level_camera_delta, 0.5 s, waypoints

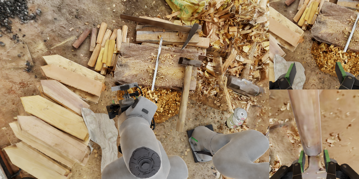R 1008 964 -104, -1 100 1, 91 1 -42, 44. L 20 654 21, -10 90 43, 97 -1 24, 88. Camera 1031, 9 99 9, 100 -9 0

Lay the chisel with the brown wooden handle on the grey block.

R367421606498493499460
